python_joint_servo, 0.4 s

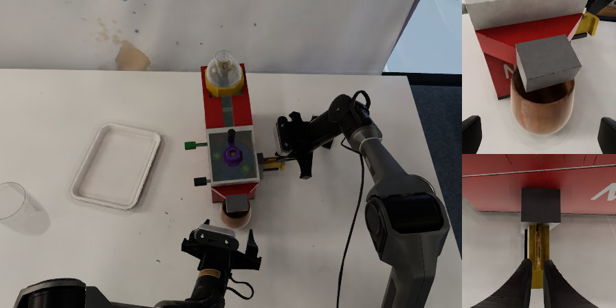R joints 1 122 -96 32 66 -105, 432 -144 98, 4 48 -87, 99 10 10, 8. L joints -81 106 -46 -88 -53 38, 241 -17 92, 85 -19 -50, -22 -98 0, 92. Camera -5 -18 854, 50 0 -86, 2 -100 1
right.servo_j([0.024, 2.132, -1.681, 0.564, 1.161, -1.829])
right.gripper.move(0.008)
left.servo_j([-1.407, 1.852, -0.805, -1.539, -0.919, 0.670])
left.gripper.move(0.092)

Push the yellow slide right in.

right.servo_j([-0.071, 2.135, -1.625, 0.648, 1.137, -1.842])
right.gripper.move(0.004)
